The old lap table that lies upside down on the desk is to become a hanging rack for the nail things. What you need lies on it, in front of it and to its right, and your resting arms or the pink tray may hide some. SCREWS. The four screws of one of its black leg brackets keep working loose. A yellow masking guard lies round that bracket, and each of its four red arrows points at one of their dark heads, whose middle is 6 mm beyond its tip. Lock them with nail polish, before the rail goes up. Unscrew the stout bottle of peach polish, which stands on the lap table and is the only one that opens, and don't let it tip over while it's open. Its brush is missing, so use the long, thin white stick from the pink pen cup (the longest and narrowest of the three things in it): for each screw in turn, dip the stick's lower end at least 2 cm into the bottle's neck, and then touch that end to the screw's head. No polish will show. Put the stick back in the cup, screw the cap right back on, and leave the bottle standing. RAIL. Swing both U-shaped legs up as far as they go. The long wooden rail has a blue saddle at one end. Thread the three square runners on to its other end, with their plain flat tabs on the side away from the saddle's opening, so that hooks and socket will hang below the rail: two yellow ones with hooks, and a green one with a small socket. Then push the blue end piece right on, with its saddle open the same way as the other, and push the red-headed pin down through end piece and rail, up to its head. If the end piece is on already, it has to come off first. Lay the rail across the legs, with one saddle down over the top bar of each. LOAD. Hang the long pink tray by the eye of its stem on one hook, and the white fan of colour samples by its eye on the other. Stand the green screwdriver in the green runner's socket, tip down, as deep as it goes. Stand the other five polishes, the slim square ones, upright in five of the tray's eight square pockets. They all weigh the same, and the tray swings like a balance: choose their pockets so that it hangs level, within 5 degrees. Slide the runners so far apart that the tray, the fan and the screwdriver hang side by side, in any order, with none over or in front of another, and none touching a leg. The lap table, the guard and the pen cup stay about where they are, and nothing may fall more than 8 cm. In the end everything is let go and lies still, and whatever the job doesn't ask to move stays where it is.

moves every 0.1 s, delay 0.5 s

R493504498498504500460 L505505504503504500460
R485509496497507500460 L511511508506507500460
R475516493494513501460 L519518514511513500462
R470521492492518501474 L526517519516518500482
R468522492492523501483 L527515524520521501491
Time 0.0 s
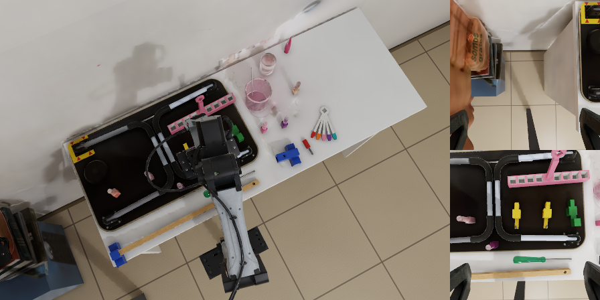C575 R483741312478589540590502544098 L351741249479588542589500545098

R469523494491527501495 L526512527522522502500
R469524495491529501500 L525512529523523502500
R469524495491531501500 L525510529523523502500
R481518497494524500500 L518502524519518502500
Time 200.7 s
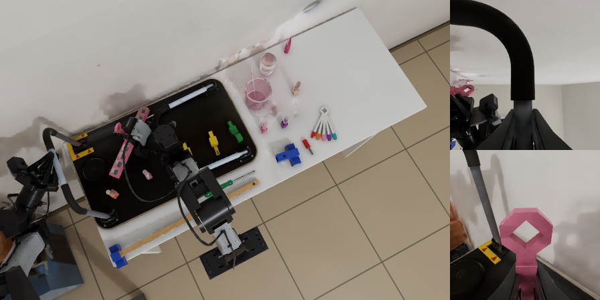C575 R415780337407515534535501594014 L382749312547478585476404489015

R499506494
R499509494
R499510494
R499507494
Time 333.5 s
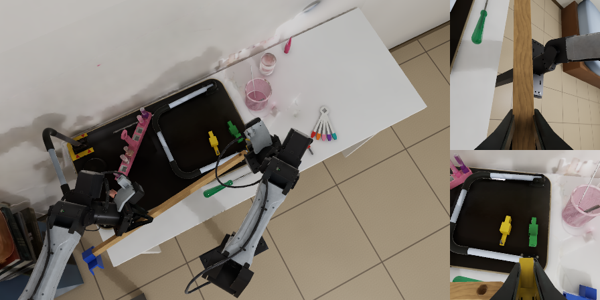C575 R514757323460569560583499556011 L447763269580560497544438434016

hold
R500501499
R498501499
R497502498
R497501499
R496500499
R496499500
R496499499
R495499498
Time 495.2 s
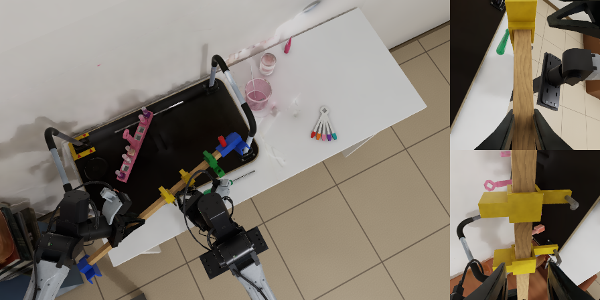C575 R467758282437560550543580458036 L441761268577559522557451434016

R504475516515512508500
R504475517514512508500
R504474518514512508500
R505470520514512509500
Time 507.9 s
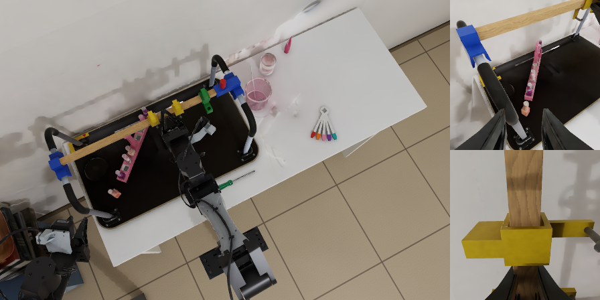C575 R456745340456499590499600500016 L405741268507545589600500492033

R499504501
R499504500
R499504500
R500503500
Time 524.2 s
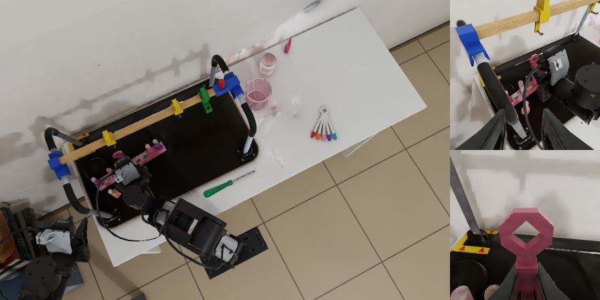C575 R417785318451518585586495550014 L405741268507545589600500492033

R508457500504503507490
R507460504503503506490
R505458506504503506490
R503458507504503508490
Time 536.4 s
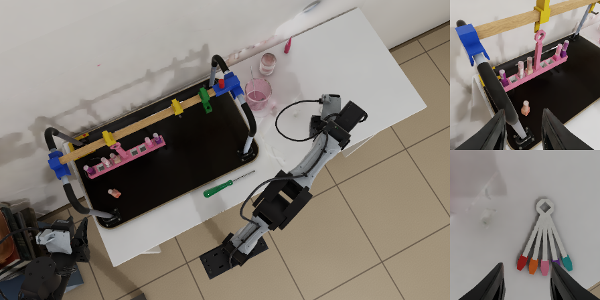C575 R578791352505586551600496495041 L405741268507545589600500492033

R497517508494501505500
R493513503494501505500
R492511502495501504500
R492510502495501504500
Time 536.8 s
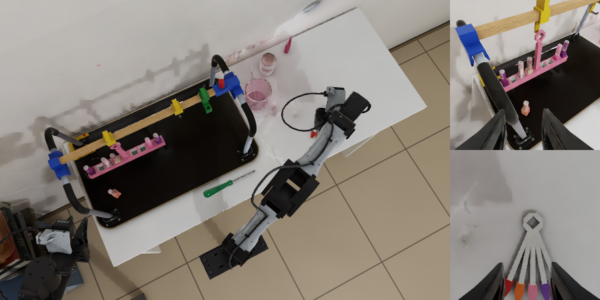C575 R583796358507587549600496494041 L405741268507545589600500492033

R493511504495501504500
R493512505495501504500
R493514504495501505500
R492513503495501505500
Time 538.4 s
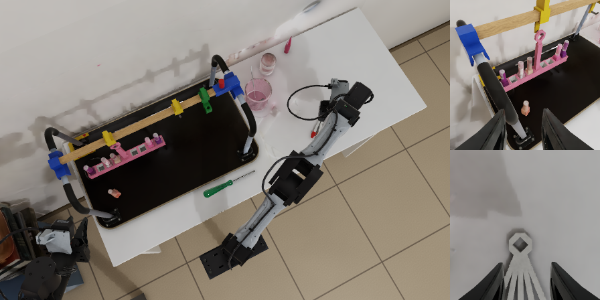C575 R585802364505590543600498493041 L405741268507545589600500492033

R500498500
R500498500
R501498500
R500498500
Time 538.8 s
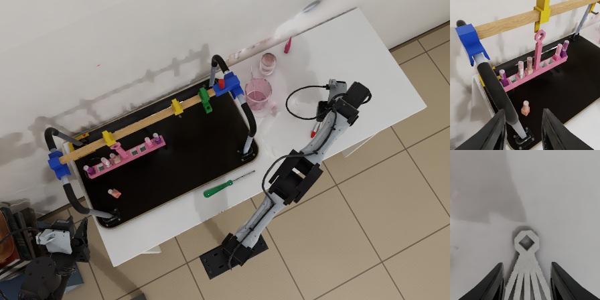C575 R584803364504591542600499493041 L405741268507545589600500492033

R500498500
R500498500
hold
R501506504
R501513507
R502518509
R502523509
R500524509
R500520509
R500514510
R500512510
R500511510
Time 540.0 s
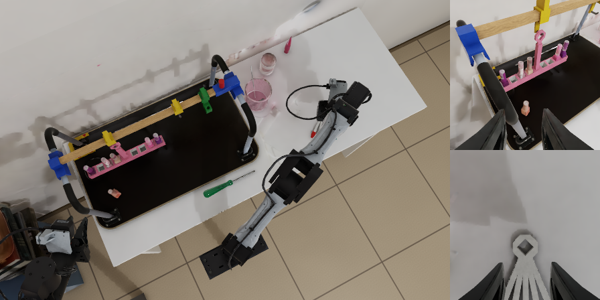C575 R585805365504590543600499493041 L405741268507545589600500492033

R500512510
R500510509
R500508507
R500505506
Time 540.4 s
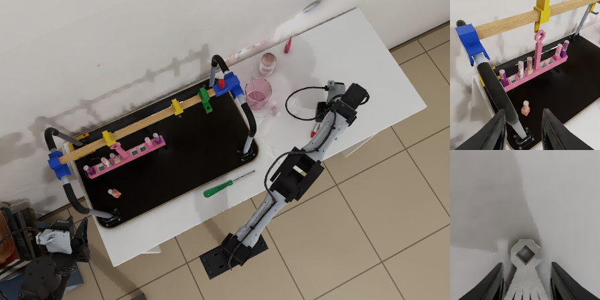C575 R585810366503591542600500493041 L405741268507545589600500492033

R501504505
R500504505
R500504505
R500505504
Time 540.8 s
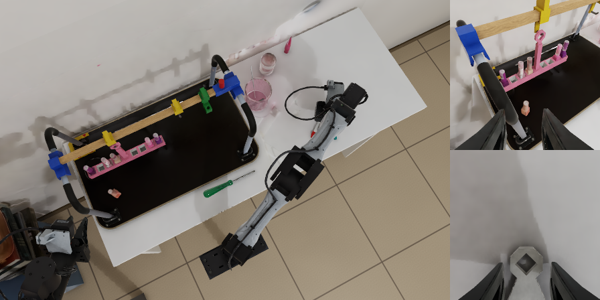C575 R585812367503590542600500493041 L405741268507545589600500492033

R500504502
R500503500
R501500500
hold
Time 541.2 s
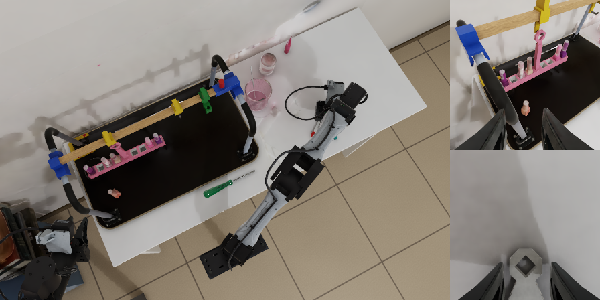C575 R585812368504590543600499493041 L405741268507545589600500492033

hold
hold
R501500499499501499495
R501500499500501500495
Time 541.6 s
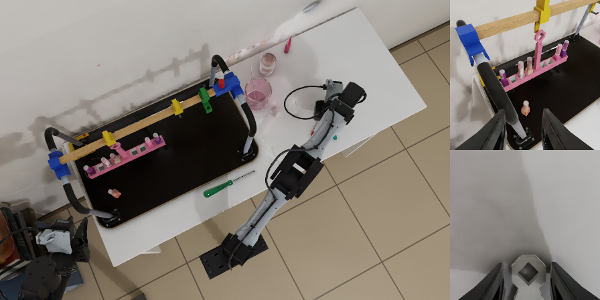C575 R585813368504590543600499493040 L405741268507545589600500492033

R500499500500500500490
R500499500500500500490
R500499500500500500490
R500500500500500500490
R500500500500500500495
R500499500500500500495
R500492500500500500495
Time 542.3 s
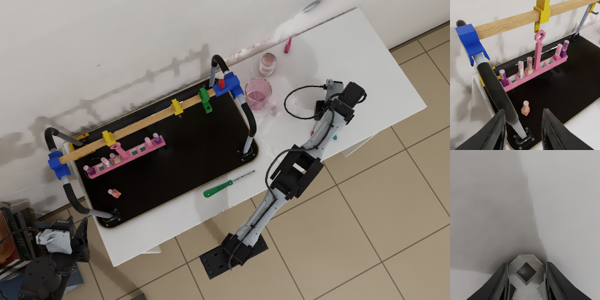C575 R585813368504590543600499492029 L405741268507545589600500492033

R500484500500500500505
R499478499
R498476497
R496477495
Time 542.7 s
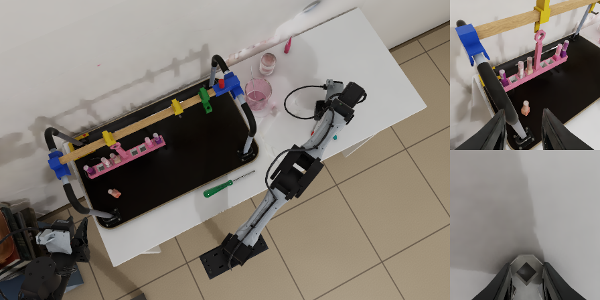C575 R585813368504590543600499492028 L405741268507545589600500492033

R496475495
R492481489
R489488482500499502500
R481493469501499503500
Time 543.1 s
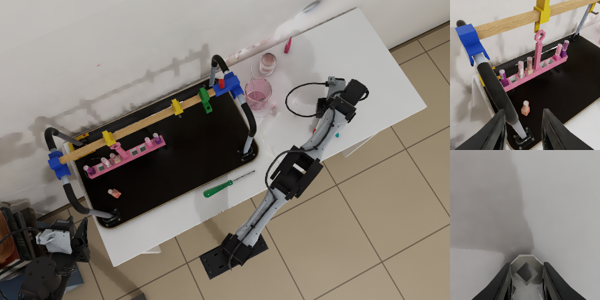C575 R586807369505590544600498492028 L405741268507545589600500492033

R480481465505498501500
R482466469511497498500
R487459473515497496500
R492464476515497496500
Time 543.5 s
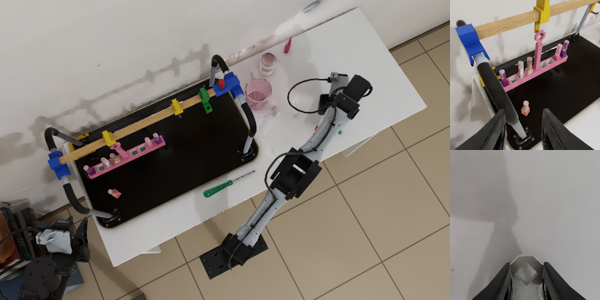C575 R585805368504591542600499492028 L405741268507545589600500492033

R490472474514496497500
R487477472513496498500
R482479467512495499500
R488478478511496498500
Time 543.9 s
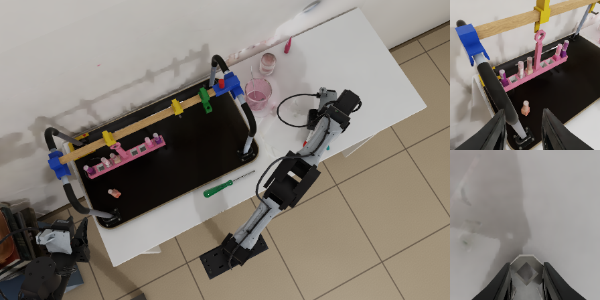C575 R574804354499591541600504493028 L405741268507545589600500492033

R488476479512495497500
R484477477512495498500
R477480467511495499500
R483480475510495499500
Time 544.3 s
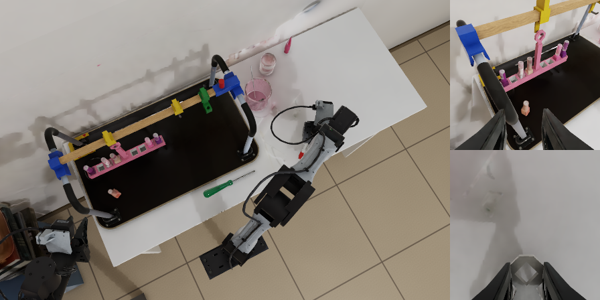C575 R569801343498588547600505494028 L405741268507545589600500492033

R480477481513494499500
R474476484516493500500
R464477480517492501500
R473478487514494501500
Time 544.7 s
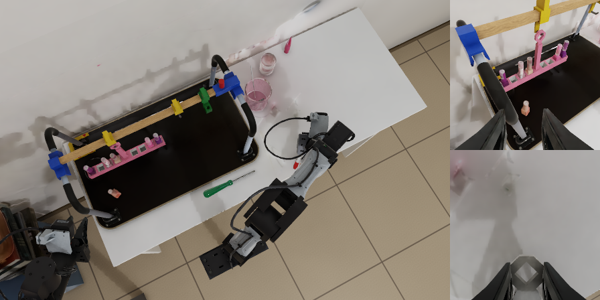C575 R563798335497585553600505497028 L405741268507545589600500492033

R473475492516493500500
R470476493517493501500
R460476487518492502500
R469477491516493502500
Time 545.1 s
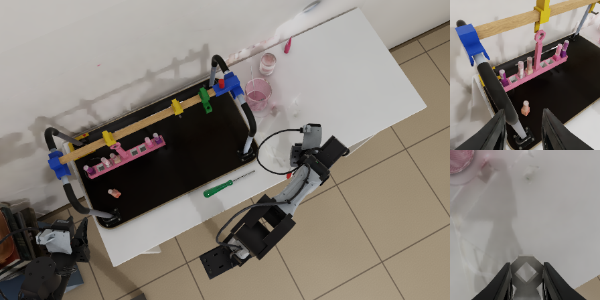C575 R554793327494579562600507501028 L405741268507545589600500492033

R468476493517493502500
R465477493518493503500
R457477488518493504500
R466478492516494503500
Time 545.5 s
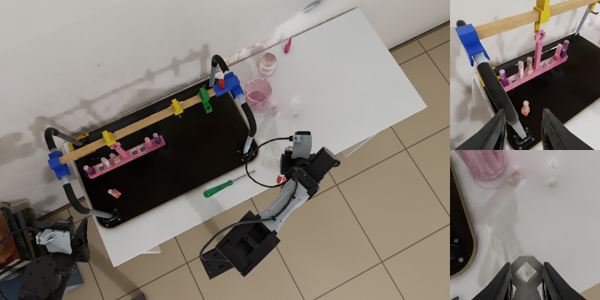C575 R545788324490570571599507507028 L405741268507545589600500492033

R466477494516493504500
R463479492516492505500
R455478488518492505500
R463480491515493504500
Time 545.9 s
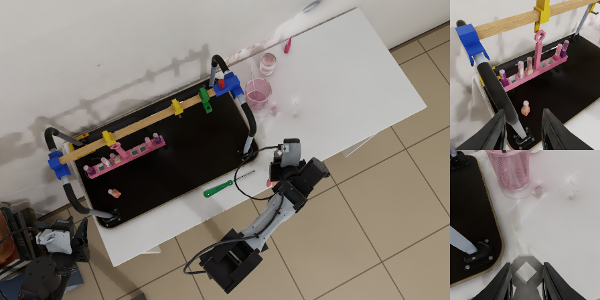C575 R537784321486561578599507512028 L405741268507545589600500492033

R464478492515493504500
R465479491515493504500
R458480487516493505500
R467482489514494504500
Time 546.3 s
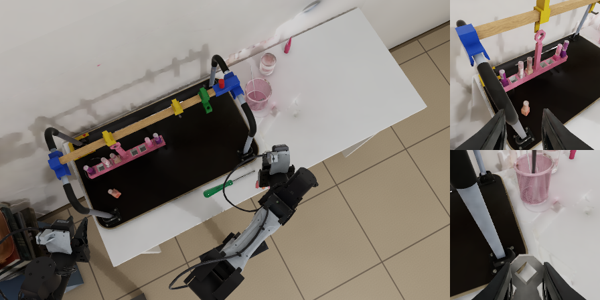C575 R527779318481549585598508518028 L405741268507545589600500492033

R468481490513494504500
R467482490513495505500
R460482487514494505500
R461479485516495504500
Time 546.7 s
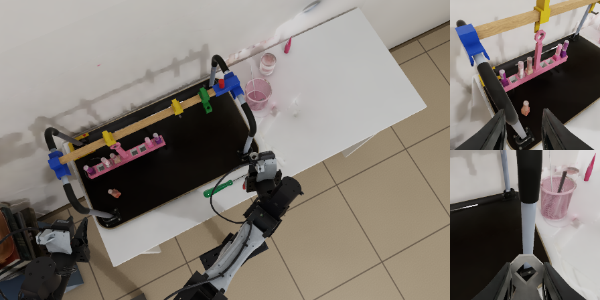C575 R514772314474535590597506525028 L405741268507545589600500492033

R465477487515497504500
R473484490512500505500
R476485491512501505500
R479485492512503505500
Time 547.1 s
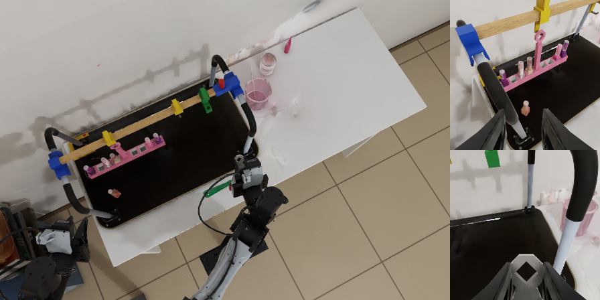C575 R503767311467523591594505533028 L405741268507545589600500492033

R480484493512503505500
R483483495513505505500
R490483501512507505500
R494483506512509504500
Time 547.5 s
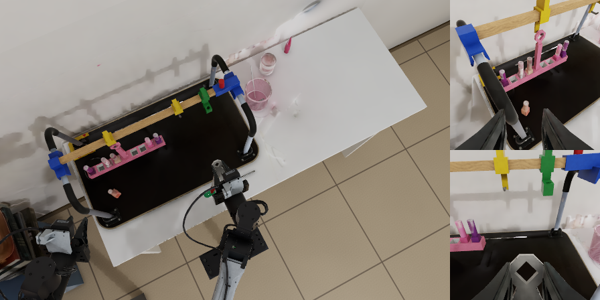C575 R489761306456509589590502544028 L405741268507545589600500492033

R499481519511510504500
R501481529509510504500
R501480537509508503500
R499474538511506504500
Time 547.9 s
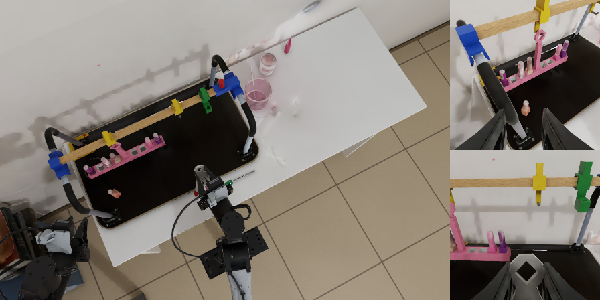C575 R477757302448500585585501552028 L405741268507545589600500492033

R498463538515504505500
R496452538518502506500
R496445536520501506500
R495446532520501506500
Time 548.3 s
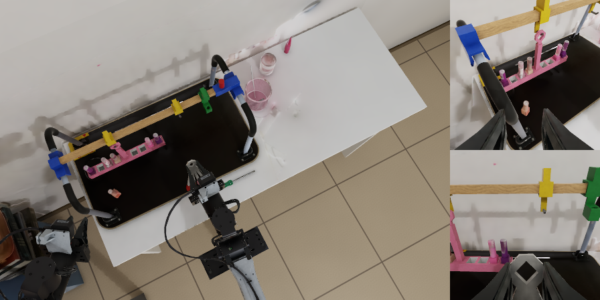C575 R473758309452501588588501548028 L405741268507545589600500492033

R496453524518500505500
R498457517516500505500
R499468512513500504500
R499478509511500503500
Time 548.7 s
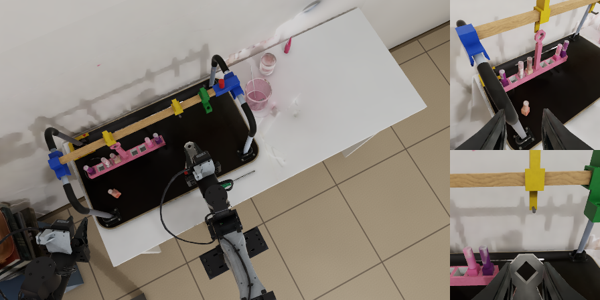C575 R471758325456502590590501544028 L405741268507545589600500492033

R498486508509500502500
R498488507509500502500
R499483503509500502500
R500482502510501502500
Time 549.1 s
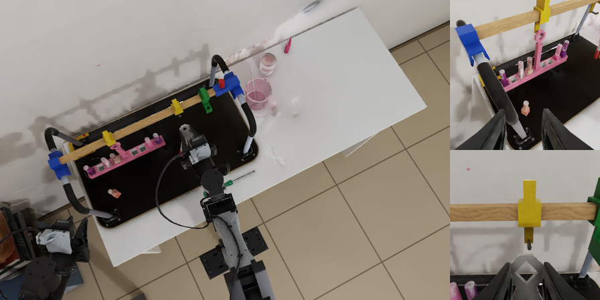C575 R468752333455494589589500545028 L405741268507545589600500492033

R501482501510501502500
R501486501509501502500
R500489501508500502500
R500489500508500502500
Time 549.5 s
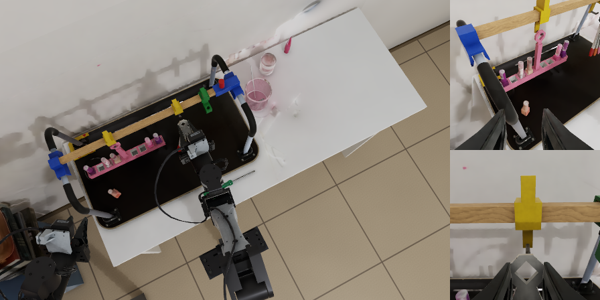C575 R467755335455495589589500545028 L405741268507545589600500492033

R500491500507500502500
R501490498507501501500
R501488496507501501500
R502487496506500501500
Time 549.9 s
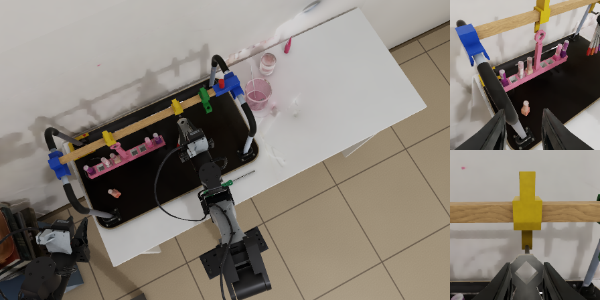C575 R467756337455493589589500545028 L405741268507545589600500492033

R503489496506501501500
R503490496505501501500
R503490496505501501500
R503493497504501501500
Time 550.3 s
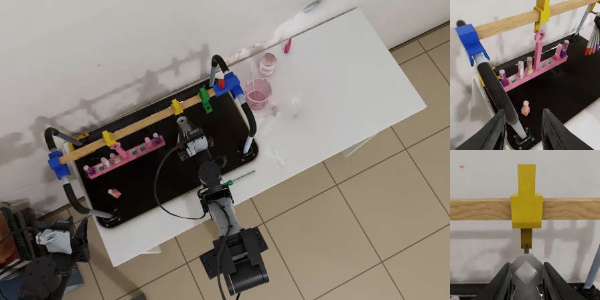C575 R466756338455491589589500545028 L405741268507545589600500492033

R503495497503501500500
R503496498
R502497498
R502498499
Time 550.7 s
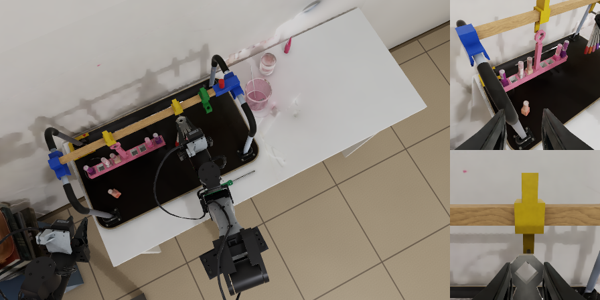C575 R466755337455489588589499546028 L405741268507545589600500492033

hold
R501502501
R500502501
hold
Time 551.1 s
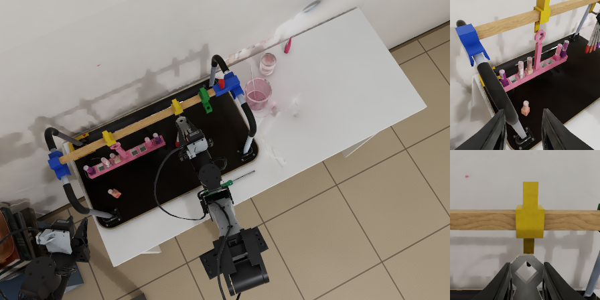C575 R466753337455487588589498545028 L405741268507545589600500492033

R500502501
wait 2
R499502500
R499502500
R499502502
R499503503498500500500
R498504504497501501500
R498504505497501501500
R499503505497501501500
R498502504
R497500503
R497498503
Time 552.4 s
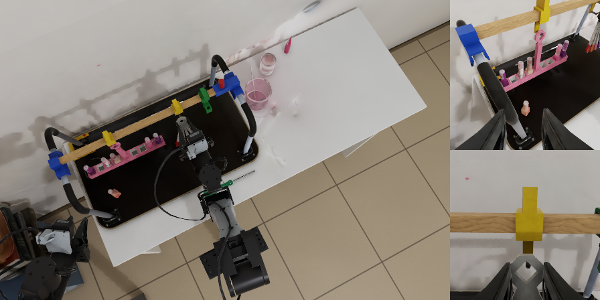C575 R467753337456487589589498545028 L405741268507545589600500492033

R497498503
R497498502
R497498502
R498499501
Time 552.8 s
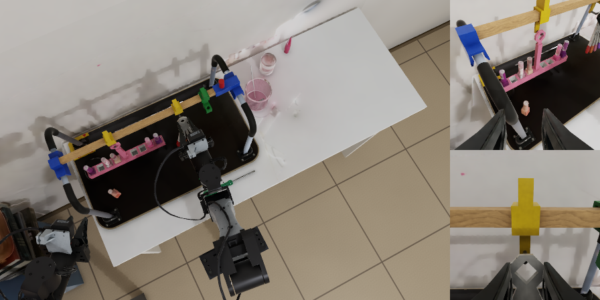C575 R467755337457488589590498543028 L405741268507545589600500492033

hold
hold
hold
hold
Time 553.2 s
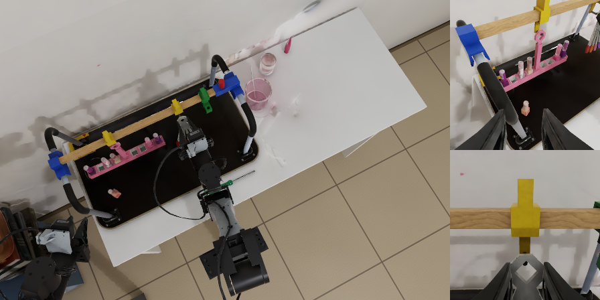C575 R467754338457488589590499544028 L405741268507545589600500492033

R499499502
R498499504
R496500507
R495501509
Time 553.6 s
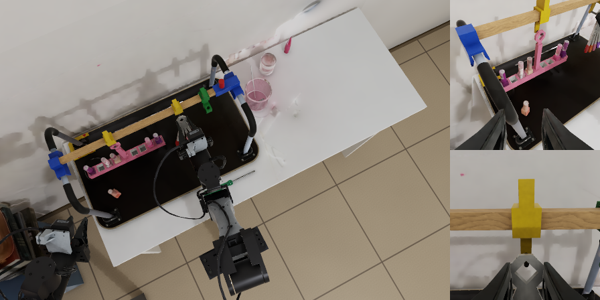C575 R466754338457489589590500544028 L405741268507545589600500492033

R496500506
R497497505
R497495504504500501500
R497496505503500500500
R498497503503500500500
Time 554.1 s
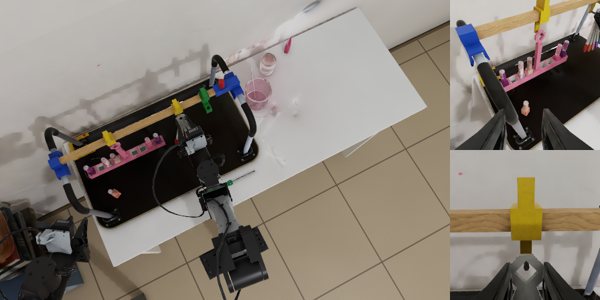C575 R465755340456490589590500544028 L405741268507545589600500492033

R499499500
R500501499
R500502499
R500502498
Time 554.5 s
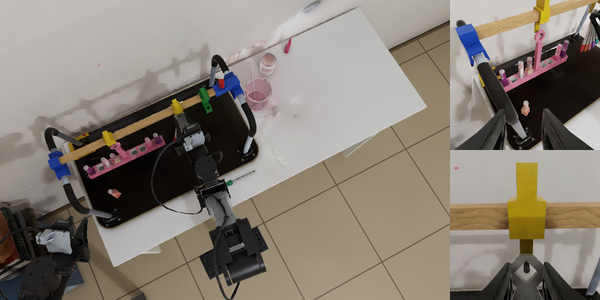C575 R464756342457491590590500544028 L405741268507545589600500492033

R500502498
R500502498
R500502498
R501502498
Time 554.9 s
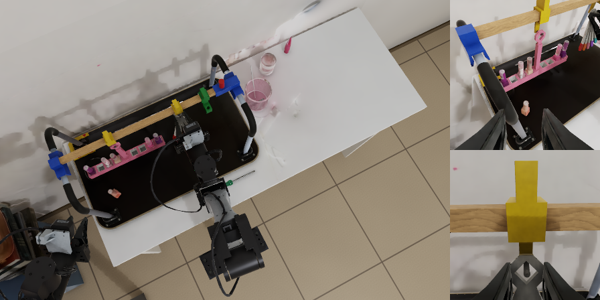C575 R464756343457489589590500544028 L405741268507545589600500492033

R501502497
R500502497
R500502498
R500502499
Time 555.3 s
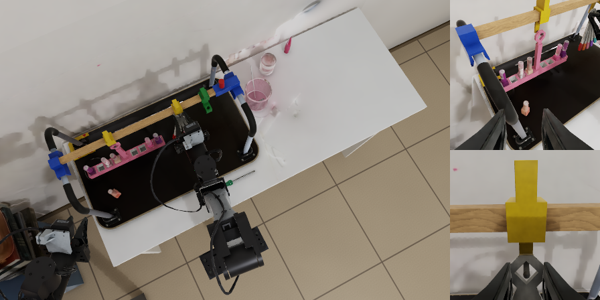C575 R464756343457489589590500544028 L405741268507545589600500492033

R500502499
R500502500
hold
hold
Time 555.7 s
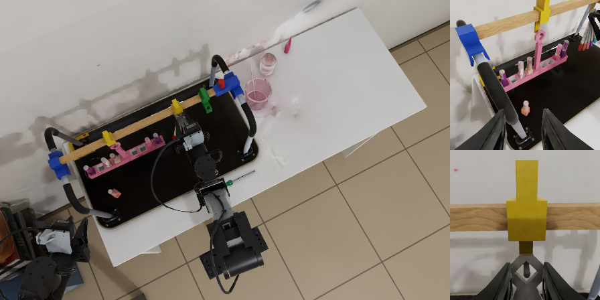C575 R464756342457488589590500544028 L405741268507545589600500492033

hold
hold
hold
hold
